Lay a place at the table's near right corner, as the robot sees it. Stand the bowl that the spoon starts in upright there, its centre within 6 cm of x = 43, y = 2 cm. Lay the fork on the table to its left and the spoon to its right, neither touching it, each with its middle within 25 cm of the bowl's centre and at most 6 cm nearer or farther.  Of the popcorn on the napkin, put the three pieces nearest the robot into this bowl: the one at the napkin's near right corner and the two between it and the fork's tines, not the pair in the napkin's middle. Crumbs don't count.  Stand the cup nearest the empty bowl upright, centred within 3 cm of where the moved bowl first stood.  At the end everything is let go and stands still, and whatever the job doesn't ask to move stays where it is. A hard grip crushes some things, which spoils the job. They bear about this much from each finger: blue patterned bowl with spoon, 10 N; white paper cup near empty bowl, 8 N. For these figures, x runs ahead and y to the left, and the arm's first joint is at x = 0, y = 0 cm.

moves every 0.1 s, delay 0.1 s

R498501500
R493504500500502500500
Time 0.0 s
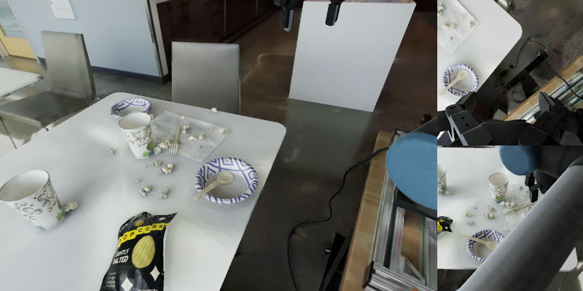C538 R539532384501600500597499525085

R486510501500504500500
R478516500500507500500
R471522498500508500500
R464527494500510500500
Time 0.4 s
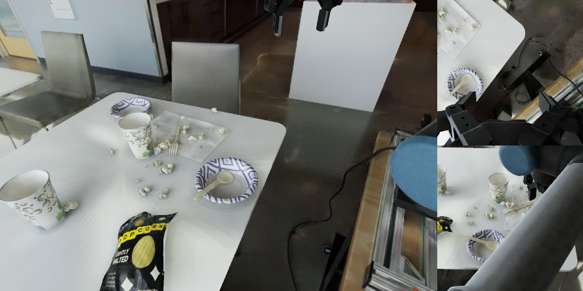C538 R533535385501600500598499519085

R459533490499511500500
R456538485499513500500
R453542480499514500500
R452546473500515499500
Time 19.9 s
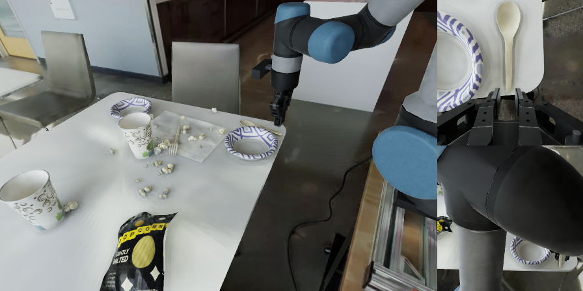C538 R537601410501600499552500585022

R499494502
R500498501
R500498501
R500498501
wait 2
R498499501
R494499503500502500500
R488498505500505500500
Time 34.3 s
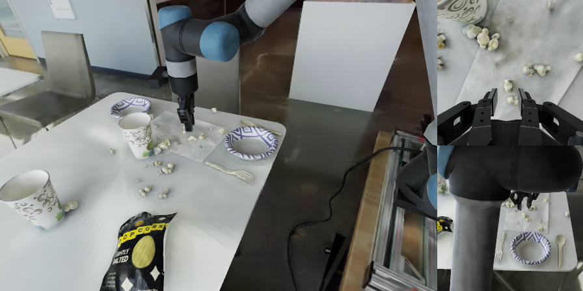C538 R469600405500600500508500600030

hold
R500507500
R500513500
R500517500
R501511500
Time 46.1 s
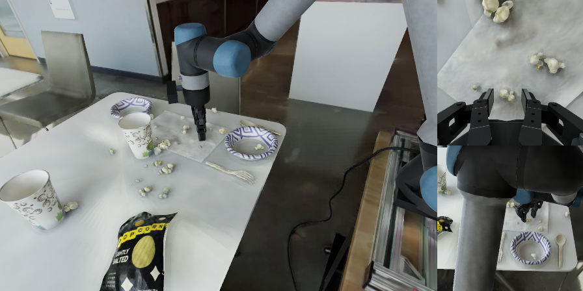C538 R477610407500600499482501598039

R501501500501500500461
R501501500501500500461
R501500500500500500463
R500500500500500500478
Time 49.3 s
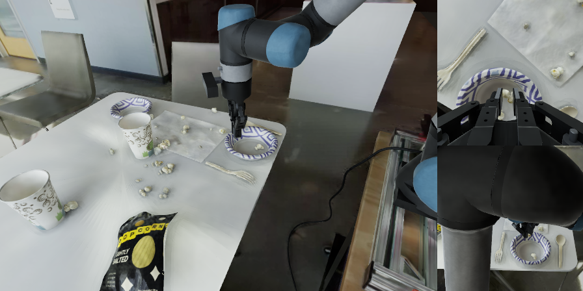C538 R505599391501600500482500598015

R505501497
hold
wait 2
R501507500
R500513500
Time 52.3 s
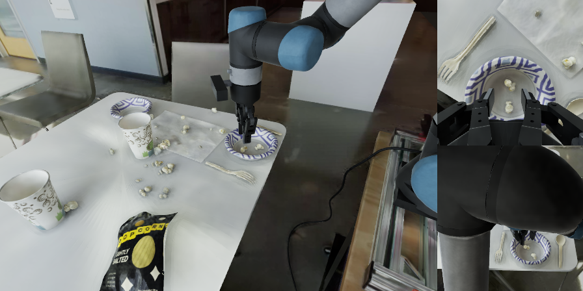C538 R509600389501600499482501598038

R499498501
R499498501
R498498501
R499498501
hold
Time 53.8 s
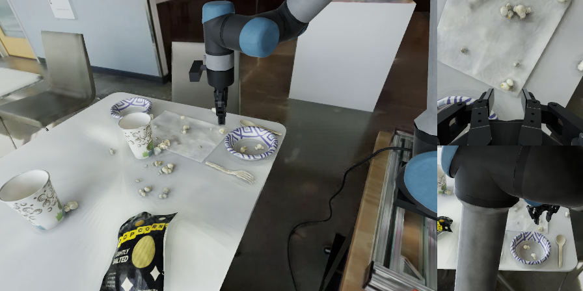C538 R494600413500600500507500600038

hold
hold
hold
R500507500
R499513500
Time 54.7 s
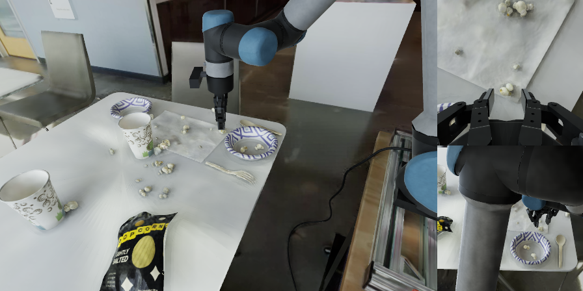C538 R493605414500600500508500600038

R500517499
R500512499
R501508498
R500506499
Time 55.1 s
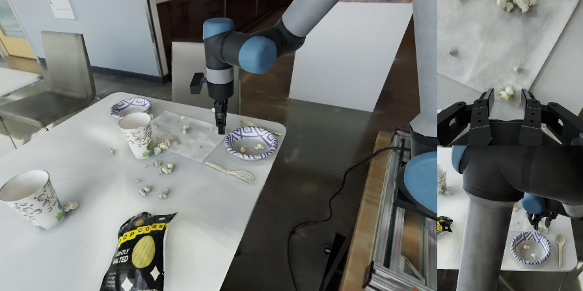C538 R493609414500600500508500600038

R500505499
R500503499
R500501499500500500462
R500501499500500500462
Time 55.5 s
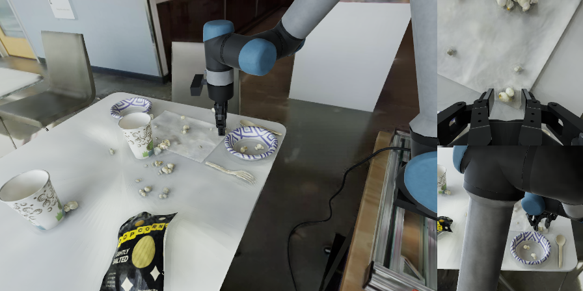C538 R493610414500600500508500600038

R500501499500499500463
R500501499500499500479
R500501499500500500484
R500501500500500500484
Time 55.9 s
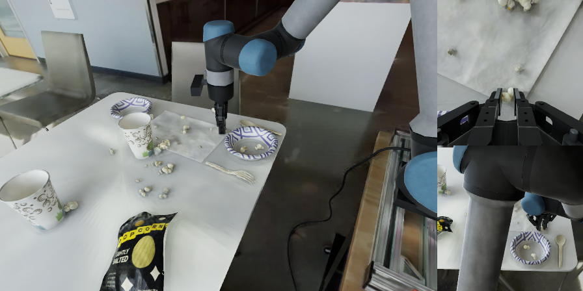C538 R493610413500600500507500600016

R500496500500500500484
R500490500
R500485500
R499482501
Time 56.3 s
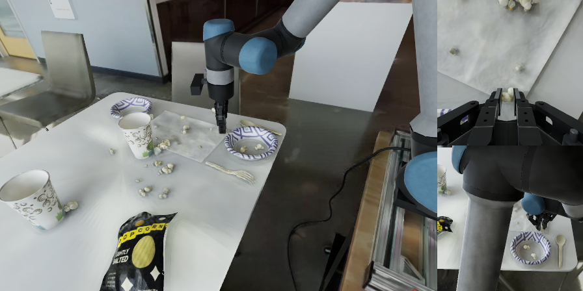C538 R493609413500600500507500600016

R499481501
R498480502
R499480501
R498483502
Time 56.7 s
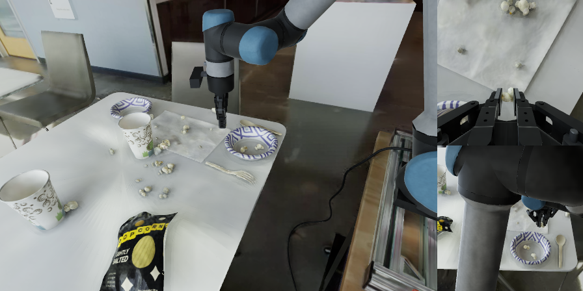C538 R494603413500600500507500600016

R499488501
R498494502
R499496501
R499497501
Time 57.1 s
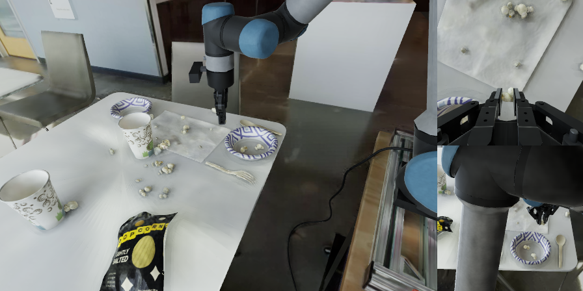C538 R493601413500600500507500600016

R499497501
R499497501
R499497501
R499498501
hold
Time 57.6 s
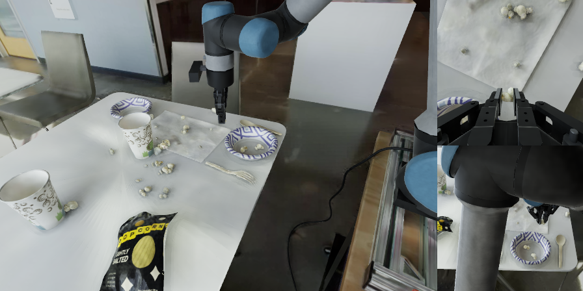C538 R493600413500600500507500600016

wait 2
R506499493500498500490
R521498474500492500490
R540497452500485500490
R553499437500481500490
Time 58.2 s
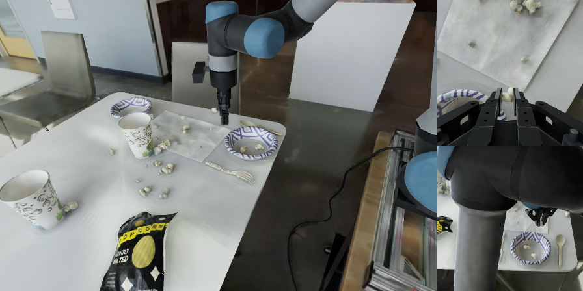C538 R498599408500600500502500600016

R553501439500482500490
R538503455500487500490
R518502478500493500490
R505501494
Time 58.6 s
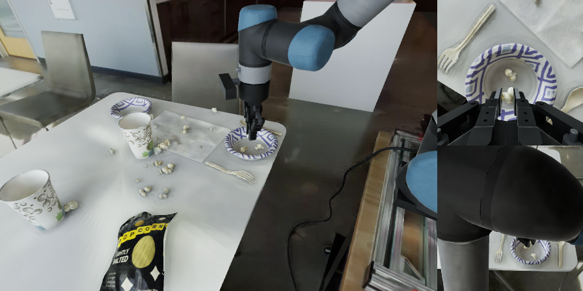C538 R514599389500600500482500598016

hold
hold
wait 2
R500507500
R500513500
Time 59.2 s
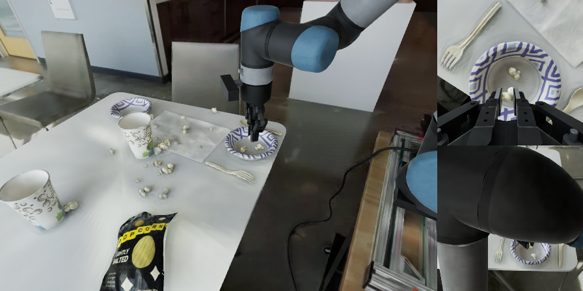C538 R515600388500600500481500598016

R500517500
R501518499
R501518499
R501519499
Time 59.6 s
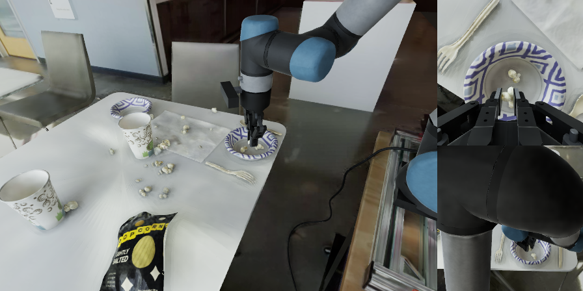C538 R514605389500600500481500598016

R501512499
R501508499
R501506499
R501505499
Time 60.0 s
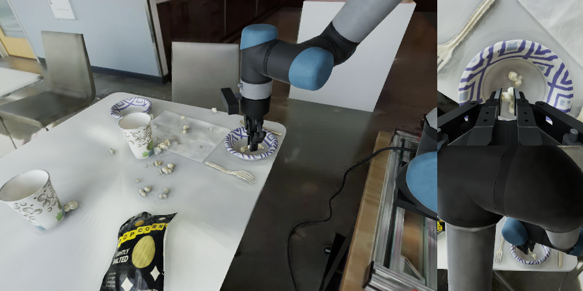C538 R514608389500600500481500598016

R501503499
R501502499499500499515
R501502500499500499515
R501502500500500500515
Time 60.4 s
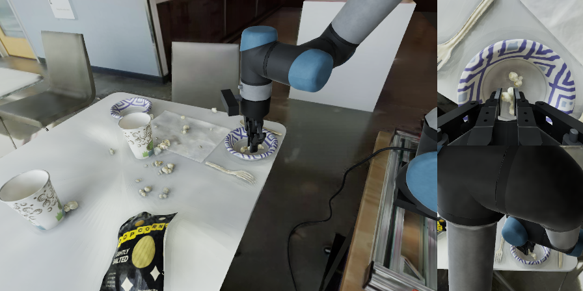C538 R515609388500600500481500598019

R500501500500500500507
R500494500
R500488500
R500483500
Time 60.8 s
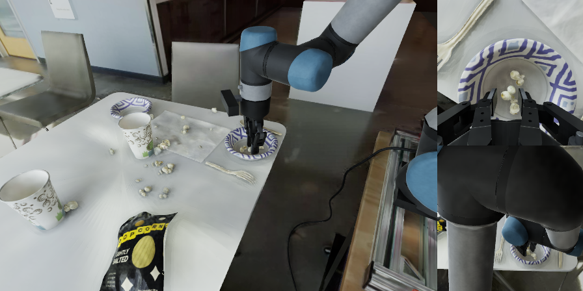C538 R515609388501600499481501598030

R499483501
R499482501
R499482501
R499482501
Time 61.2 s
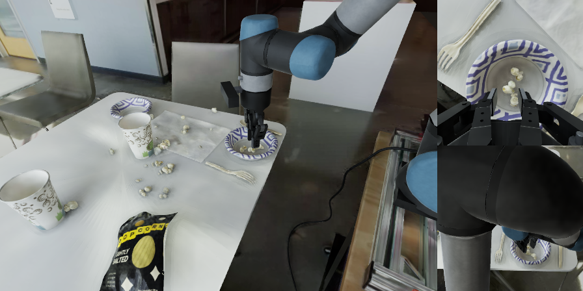C538 R515603388501600499481501598030

R499486501
R499487501501501501540
R499487501501501501540
R499490502501500500540
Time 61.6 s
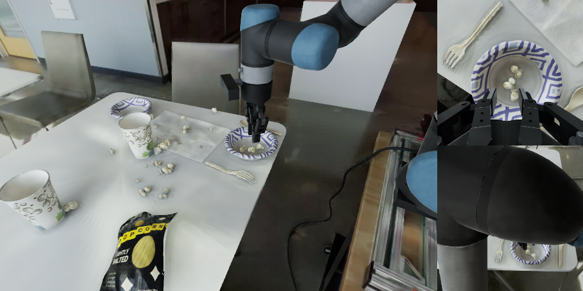C538 R515598388500600500481501598038

R499494501500500500540
R499498501500500500528
R499498501500500501516
hold
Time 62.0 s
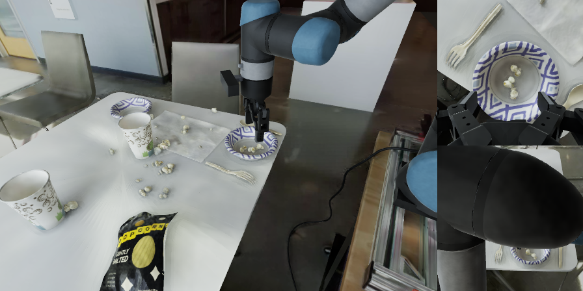C538 R515597388501600500481501598083

hold
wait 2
R498500500499499500500
R494501500497497500500
R487502500494493501500
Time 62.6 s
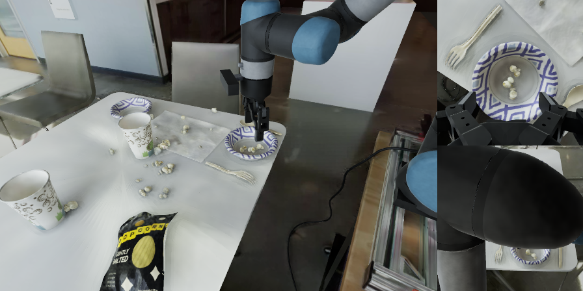C538 R514596388500600499480501598085

R480504500490489502500
R473505500486486503500
R468505501483484504500
R463504502481482506500
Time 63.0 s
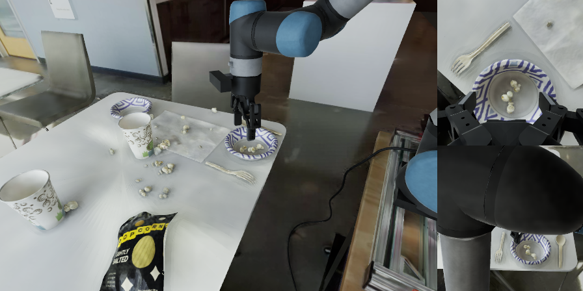C538 R507597388498599486467513593085

R460503502480481508500
R457502503478481511500
R455501504477481513500
R452500507477482516500
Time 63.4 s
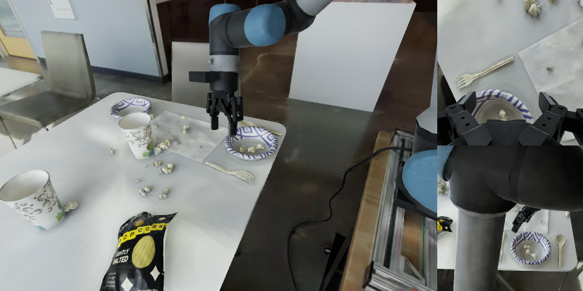C538 R492597389494592460444530577085

R451498509478484518500
R451497511478487520500
R451496514479489522500
R451497517481491523500
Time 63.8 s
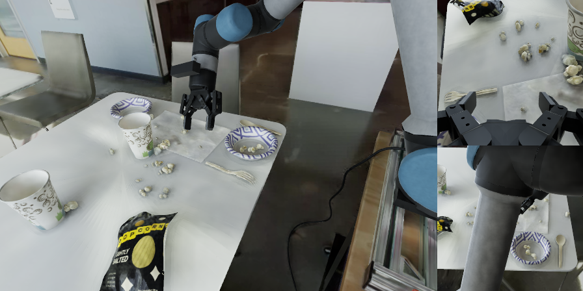C538 R474596392485574435423533555085

R453497520483494523500
R456498522485497522500
R460499523487499521500
R464501523489501520500
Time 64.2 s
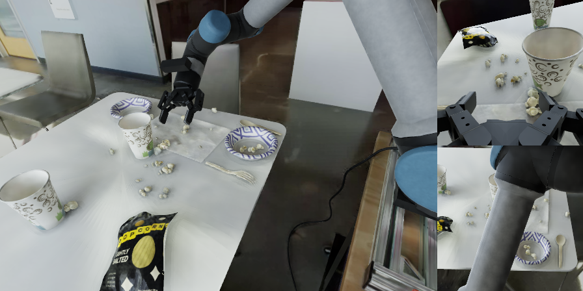C538 R457594399472552419412519543085

R468502522491502518500
R473503521493503515500
R478503518495503511500
R484503514496503508500
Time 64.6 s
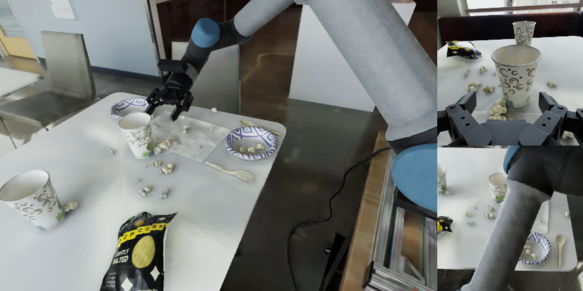C538 R445594407460536416410504544085

R491504508497502505500
R497504503498501502500
R500503501
R500503501
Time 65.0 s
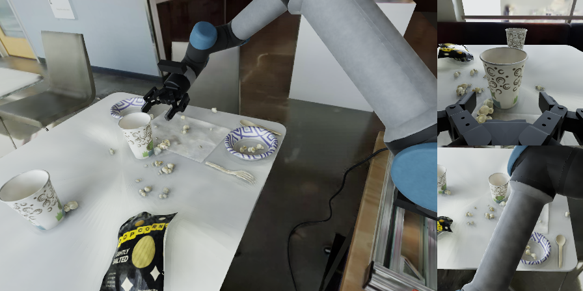C538 R442594409457531415411500546085

R500503501
R500503500
hold
hold
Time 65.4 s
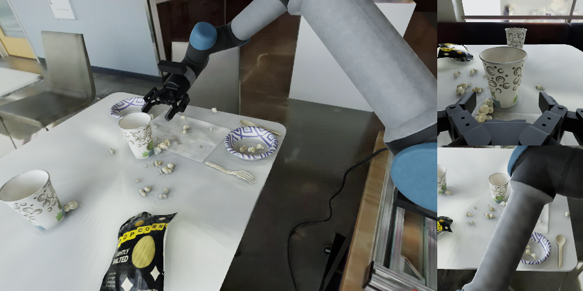C538 R441594410457531415411501546085

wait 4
R499502495
R497505489
R495506485
R495504485
R495503485
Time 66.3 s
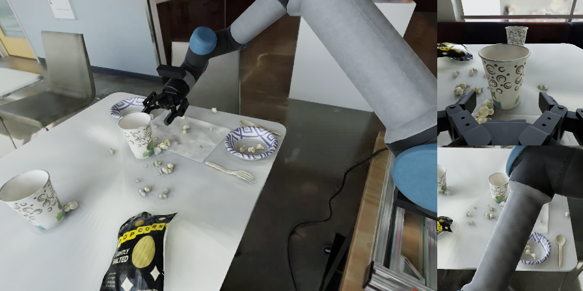C538 R441597406457531415411501546085

R495503484
R494502484
R495501485
R494500485
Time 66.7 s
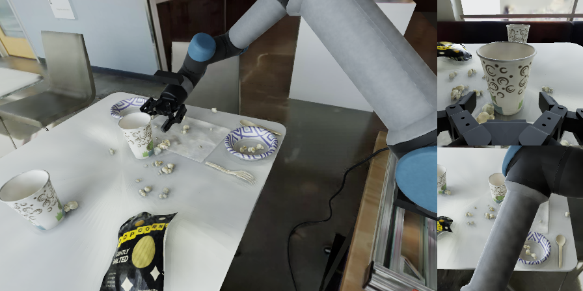C538 R439599401457530415411501546085

R493500485
R491499484
R491498484
R491498484
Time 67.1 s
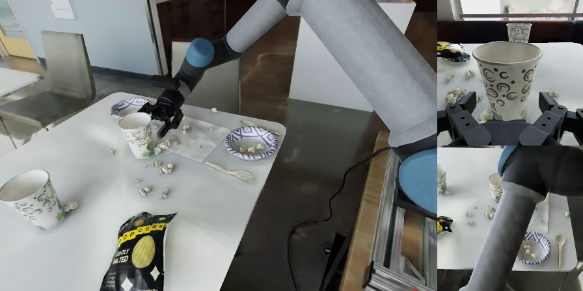C538 R437601396457530415411502546085

R492498485
R494498490
R495496491
R495496491
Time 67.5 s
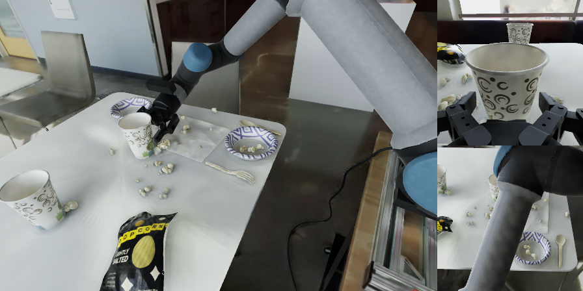C538 R434601391457531415411502546085

R495496491501500501495
R497496494501500501495
R498494497501500501495
R499492499
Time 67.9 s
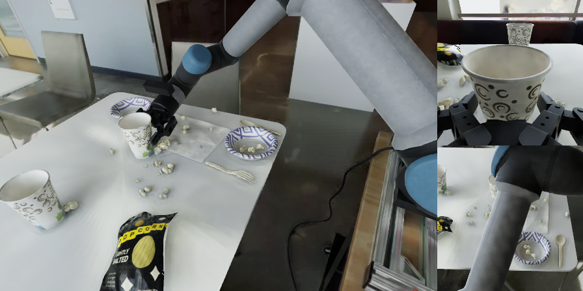C538 R433601389456531415411501546080

R499488499
R499484499
R499482499
R499482499
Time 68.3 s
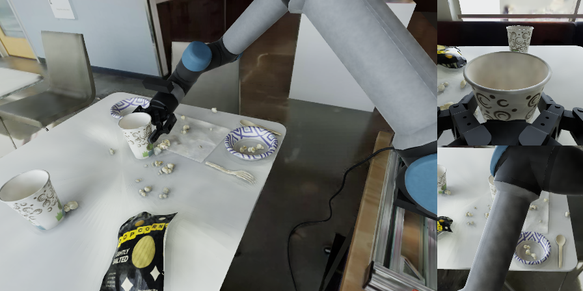C538 R433598389456531415411501546080

R499481499
R499479500
R499478500
R499478500
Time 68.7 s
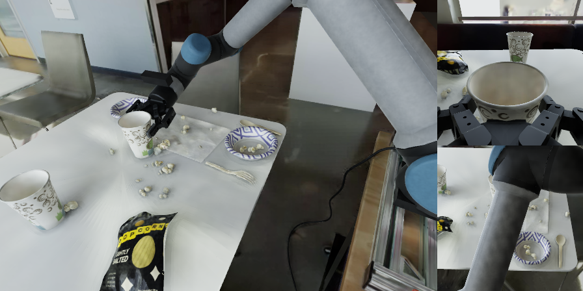C538 R433593389456531415411501546080

R499479500
R499485500
R499491500
R499495500
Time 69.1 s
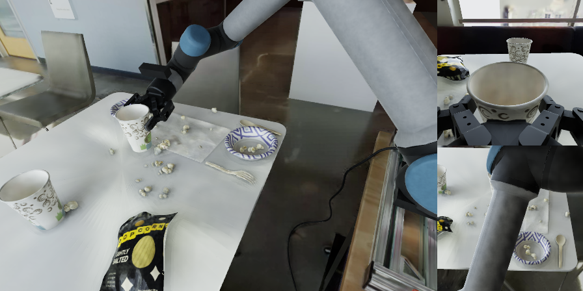C538 R433588389456531415411501546080

R499495500
R499495500
R499496500
R499498499
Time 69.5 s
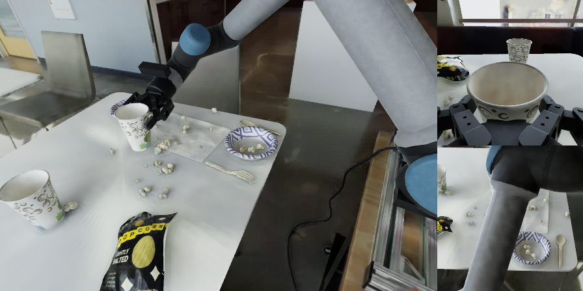C538 R433588389456531416411501546080

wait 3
R504500499
R515500495
R531499489
R547499481
